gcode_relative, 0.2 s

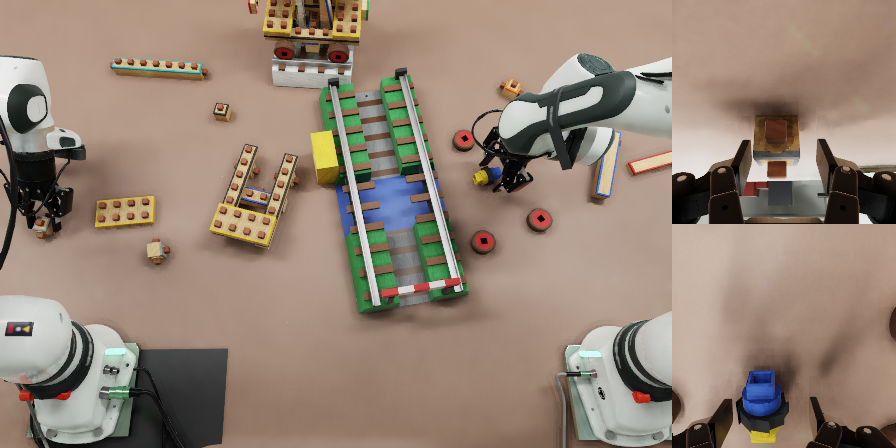R 399 -319 29, -10 23 -97, -95 -32 3, 67. L 282 668 26, -71 11 -70, -16 -99 1, 55. Camera -93 19 1035, 35 1 -94, 0 -100 -1

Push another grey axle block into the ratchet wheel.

T1 G91 G1 X0.0 Y0.0 Z0.0 A0.0 B0.0 C0.0 S66.5
T2 G91 G1 X-0.4 Y-0.6 Z0.7 A0.0 B0.0 C0.0 S55.2
